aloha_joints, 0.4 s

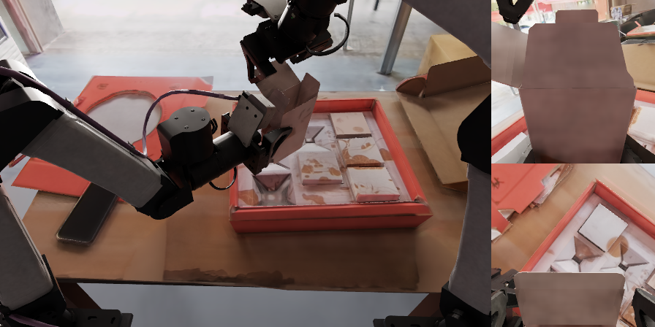R joints 37 109 121 -74 -2 -3, 352 -38 286, 37 31 -88, 65 -76 0, 89. L joints -49 100 36 63 0 10, 306 -44 197, 65 -76 -2, -75 -64 -17, 42. Camera -152 -14 579, 69 4 -73, 3 -100 -3
[-0.854, 1.742, 0.623, 1.102, 0.003, 0.171, 0.47, 0.648, 1.895, 2.117, -1.293, -0.032, -0.056, 0.99]

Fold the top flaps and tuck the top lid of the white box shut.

[-0.854, 1.742, 0.623, 1.102, 0.003, 0.171, 0.42, 0.643, 1.596, 1.765, -1.024, -0.042, -0.057, 1.00]
